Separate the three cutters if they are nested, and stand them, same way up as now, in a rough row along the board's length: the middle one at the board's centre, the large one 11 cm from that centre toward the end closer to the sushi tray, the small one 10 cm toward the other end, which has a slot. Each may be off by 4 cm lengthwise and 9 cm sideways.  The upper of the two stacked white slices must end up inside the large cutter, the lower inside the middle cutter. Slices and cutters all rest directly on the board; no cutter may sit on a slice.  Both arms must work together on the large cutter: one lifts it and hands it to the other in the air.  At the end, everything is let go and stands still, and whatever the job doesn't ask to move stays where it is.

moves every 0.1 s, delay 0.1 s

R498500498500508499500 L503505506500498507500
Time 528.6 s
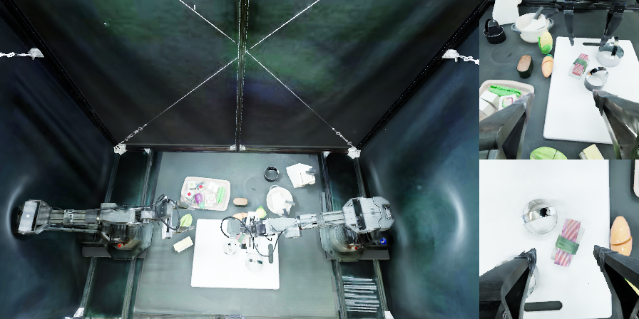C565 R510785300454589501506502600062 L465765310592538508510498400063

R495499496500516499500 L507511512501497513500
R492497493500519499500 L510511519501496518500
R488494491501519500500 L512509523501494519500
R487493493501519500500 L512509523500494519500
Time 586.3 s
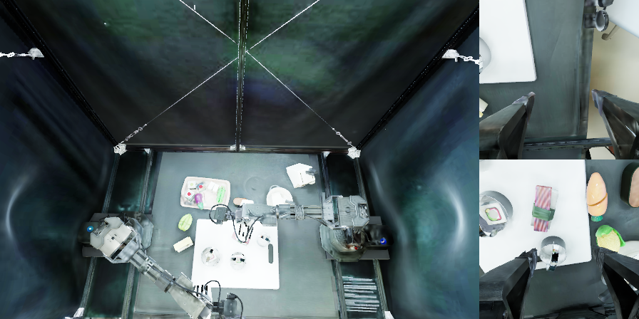C565 R515778309498600500519500598061 L474778237499600501497501400061

R504495507
R504495507
R503495505
R502496504
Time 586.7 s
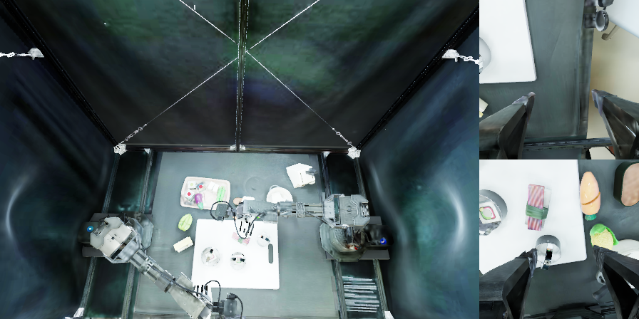C565 R516777312498600500519500598061 L474778237499600501497501400061

R501497501
R501497500
R501497499
R501497499
R501497499
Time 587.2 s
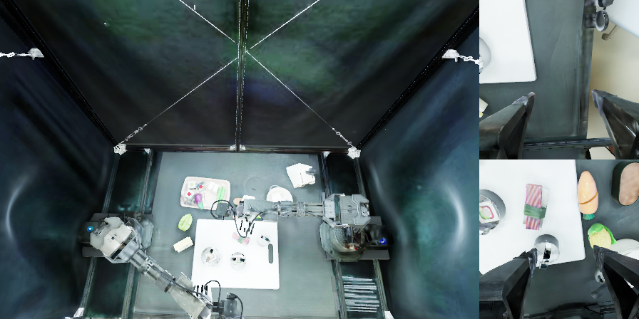C565 R516776312498600500519500598061 L474778237499600501497501400061

hold
hold
hold
hold
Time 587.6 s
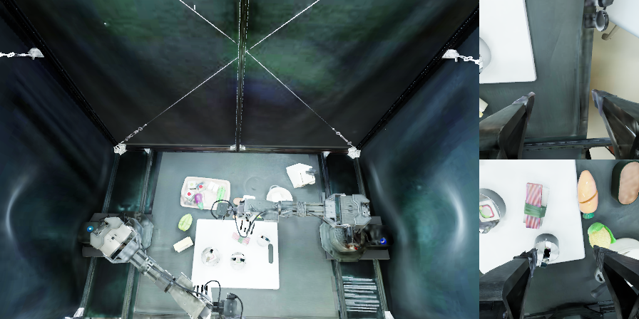C565 R516776312498600500519500598061 L474778237499600501497501400061

hold
hold
hold
hold
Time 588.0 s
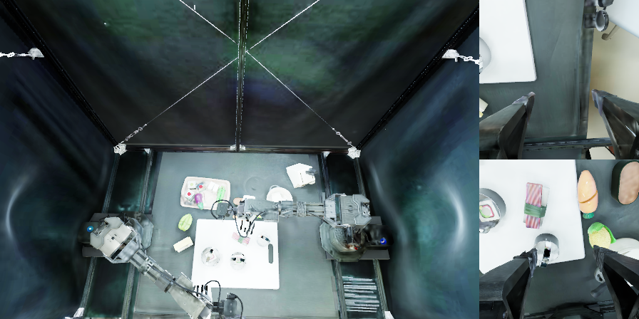C565 R516776312498600500519500598061 L474778237499600501497501400061

hold
hold
hold
hold
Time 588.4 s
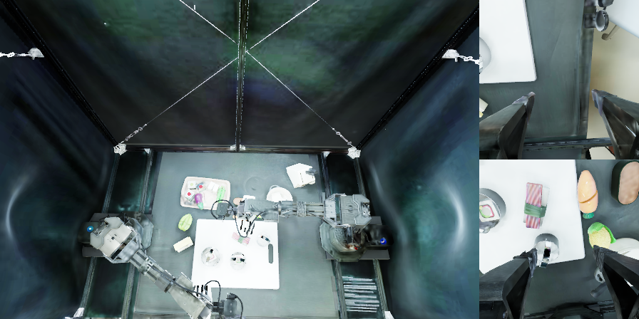C565 R516776312498600500519500598061 L474778237499600501497501400061

hold
hold
hold
hold
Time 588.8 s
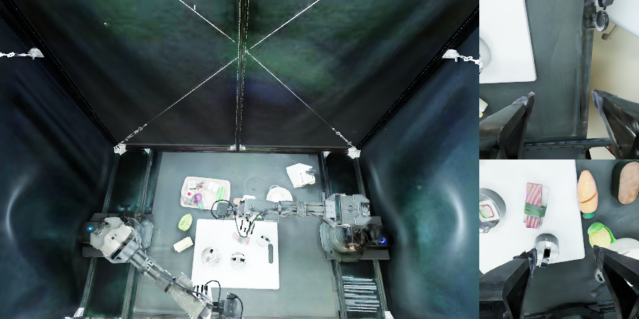C565 R516776312498600500519500598061 L474778237499600501497501400061

done
